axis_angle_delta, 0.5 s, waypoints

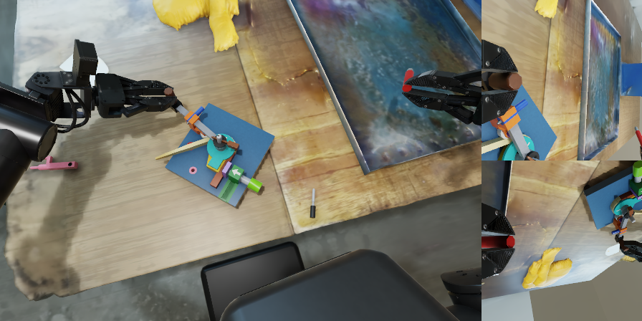R 384 -377 249, 68 55 -48, 57 0 82, 16. L 560 122 142, 11 -85 -51, -99 -13 0, 23. Camera 170 38 709, 31 -8 -95, -25 -97 0

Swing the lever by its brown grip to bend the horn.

right position: 0.0 0.0 0.0; rotation: 0.27 -0.61 0.75 0.1; gripper: 0.0
left position: -1.6 1.9 -0.2; rotation: 0.48 0.76 -0.44 0.4; gripper: 0.0
